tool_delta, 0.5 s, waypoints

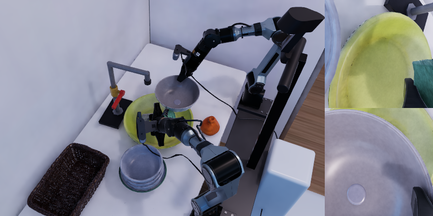R 79 968 947, -50 85 -16, 19 29 94, 6. L -44 1000 731, -41 71 57, -11 -66 74, 29. Camera 1186, 0 78 63, 100 0 0

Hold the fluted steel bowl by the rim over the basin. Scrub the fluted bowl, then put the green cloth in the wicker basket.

R499498500500499497494 L503503495498501498471
